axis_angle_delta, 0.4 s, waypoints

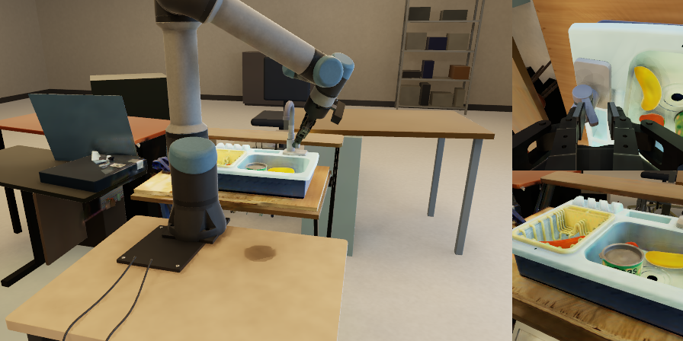R 407 -204 126, 32 44 -84, -94 5 -34, 24. Camera -908 -399 456, 92 24 -32, 25 -97 0

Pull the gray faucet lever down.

position: -1.1 0.2 -0.9; rotation: -0.09 -1.00 0.00 10.8; gripper: 2.4
